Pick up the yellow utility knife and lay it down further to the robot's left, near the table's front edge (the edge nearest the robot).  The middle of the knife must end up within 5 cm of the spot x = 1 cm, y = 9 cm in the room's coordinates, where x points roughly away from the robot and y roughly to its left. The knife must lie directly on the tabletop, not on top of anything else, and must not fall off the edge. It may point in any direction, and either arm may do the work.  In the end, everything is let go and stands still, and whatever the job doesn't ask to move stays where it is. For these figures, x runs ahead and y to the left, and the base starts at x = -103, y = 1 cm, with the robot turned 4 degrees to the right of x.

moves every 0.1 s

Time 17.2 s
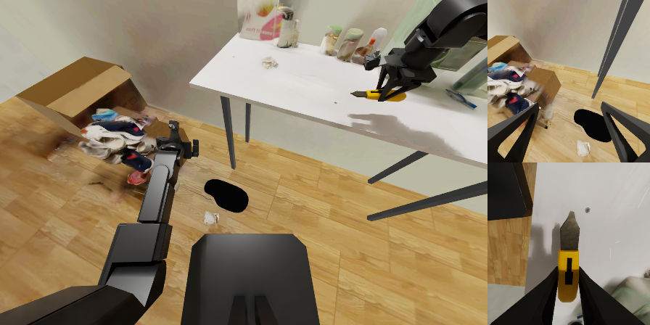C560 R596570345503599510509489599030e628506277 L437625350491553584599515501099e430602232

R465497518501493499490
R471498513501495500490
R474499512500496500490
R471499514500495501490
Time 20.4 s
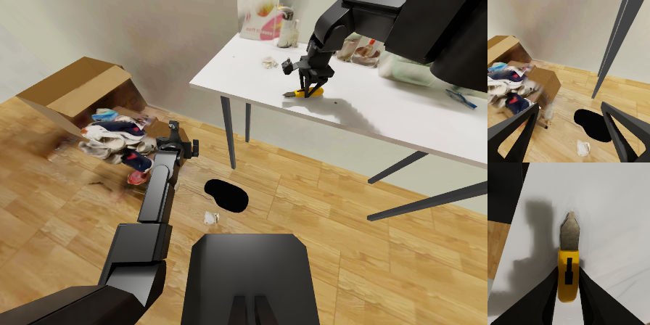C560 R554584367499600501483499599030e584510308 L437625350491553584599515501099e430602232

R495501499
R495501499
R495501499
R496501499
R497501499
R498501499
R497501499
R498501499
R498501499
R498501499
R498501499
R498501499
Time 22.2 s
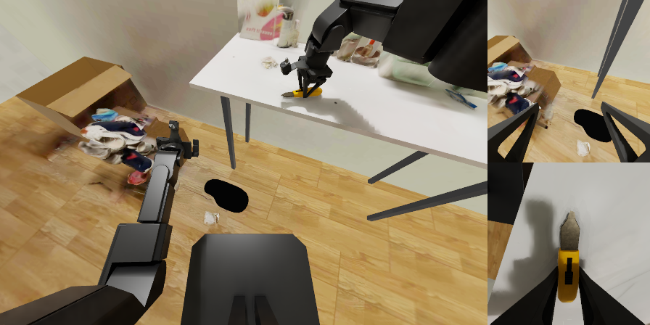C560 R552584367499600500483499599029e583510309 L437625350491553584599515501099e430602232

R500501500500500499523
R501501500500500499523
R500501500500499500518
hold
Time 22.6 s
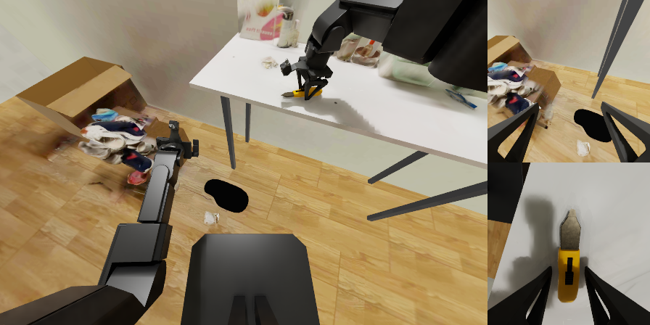C560 R553584367500600501483499599051e583510309 L437625350491553584599515501099e430602232

hold
R497499499
R497499499
R498494500
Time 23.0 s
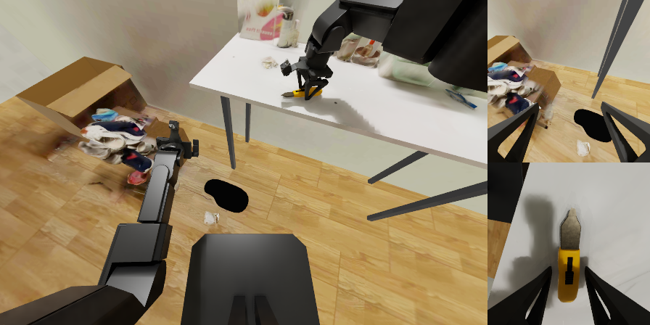C560 R553584366500600500483500598051e584509308 L437625350491553584599515501099e430602232

R498489500
R500472500505500500500
R501458499510500500500
R505458489510498500500
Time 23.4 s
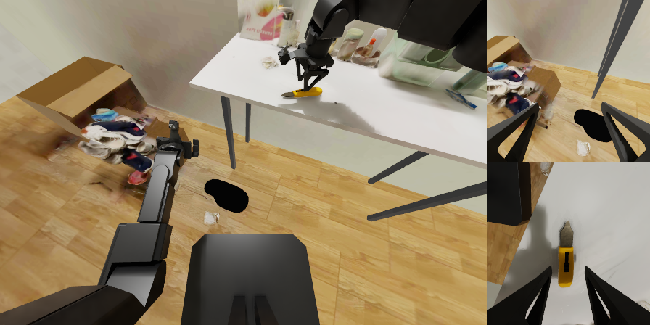C560 R550573367499600509483491598051e587503306 L437625350491553584599515501099e430602232

R510467483508499500500
R506486483503498500500
R502495487
R503498495
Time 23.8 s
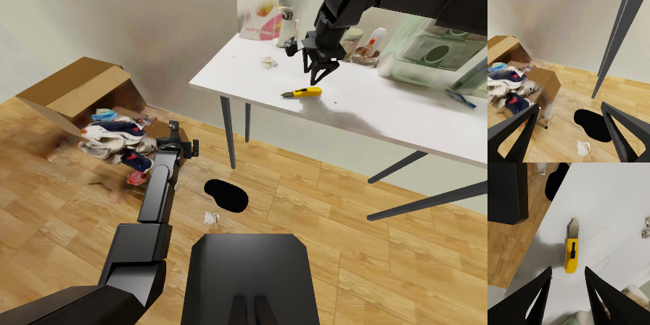C560 R550567362499599513481487597051e595498302 L437625350491553584599515501099e430602232

R505498499
R507498500
R507498500
R507498500
R507498500
R507498500
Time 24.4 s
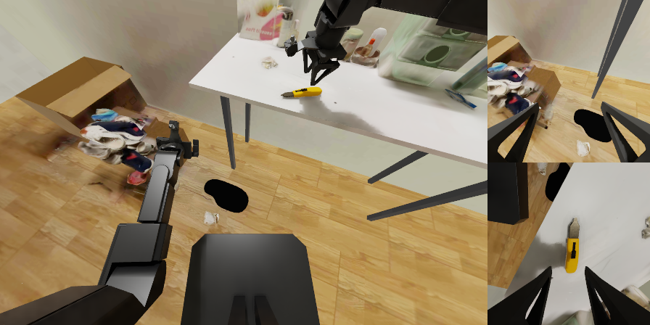C560 R551567362499599513481487597051e595498302 L437625350491553584599515501099e430602232

R506498500
R502499500
hold
hold
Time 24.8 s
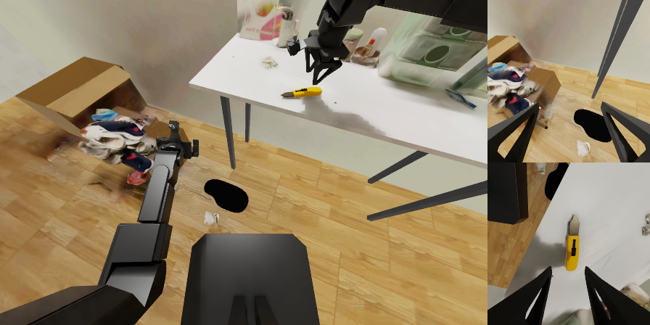C560 R552566362499599513482487597051e596498302 L437625350491553584599515501099e430602232

hold
hold
hold
hold
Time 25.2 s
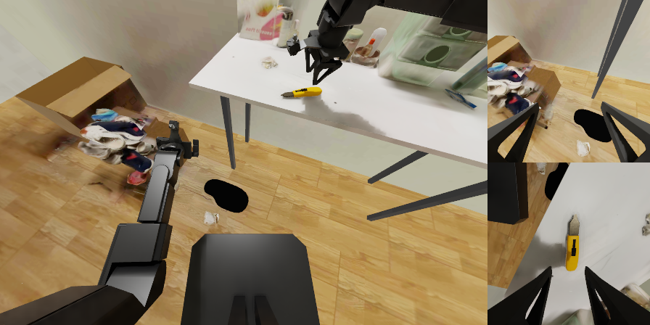C560 R552566362499599513482487597051e596498302 L437625350491553584599515501099e430602232

hold
hold
hold
hold
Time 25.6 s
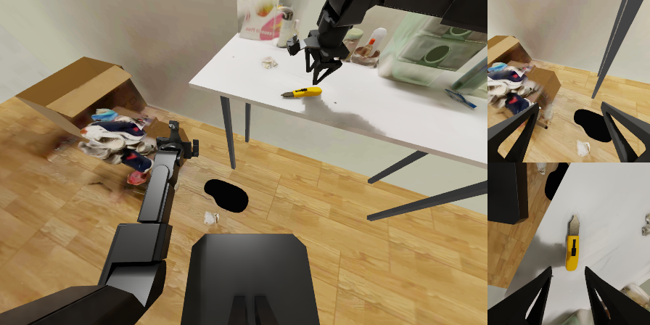C560 R552566362499599513482487597051e596498302 L437625350491553584599515501099e430602232

hold
hold
hold
hold
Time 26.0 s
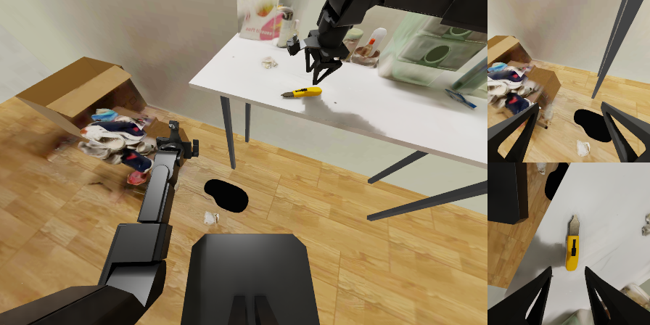C560 R552566362499599513482487597051e596498302 L437625350491553584599515501099e430602232

done
